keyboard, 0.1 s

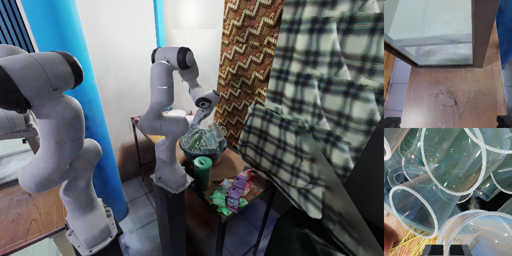R 50 614 1225, -40 89 20, -54 -5 -84, 4. L -833 455 697, -36 92 14, 76 21 61, 78. Camera 590, 0 47 88, 100 0 0

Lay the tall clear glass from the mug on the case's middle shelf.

R> d7 r11 s5 x4
